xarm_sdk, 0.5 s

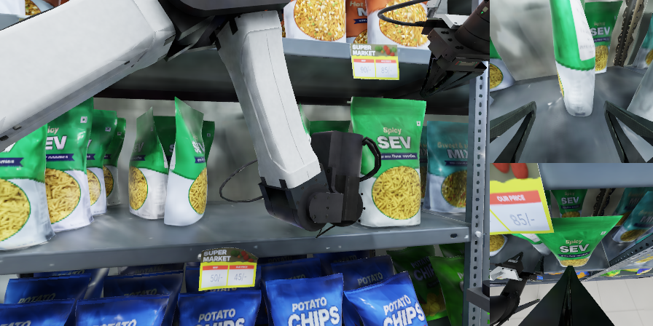R 204 -323 274, 84 -4 -55, -4 -100 1, 0. L 317 -149 77, 98 -20 -6, -20 -98 -8, 97. Camera -150 64 156, 99 -16 -3, -16 -99 0
right.set_servo_cartesian([203.7, -323.0, 274.5, 179.5, -56.8, -1.8])
right.set_gripper_position(0)
left.set_servo_cartesian([316.5, -149.2, 76.9, -130.0, -84.3, -61.6])
left.set_gripper_position(842)

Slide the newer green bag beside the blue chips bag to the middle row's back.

right.set_servo_cartesian([203.7, -322.9, 274.5, 179.5, -56.8, -1.8])
left.set_servo_cartesian([287.4, -20.3, 93.4, -165.3, -84.6, -21.4])
left.set_gripper_position(850)
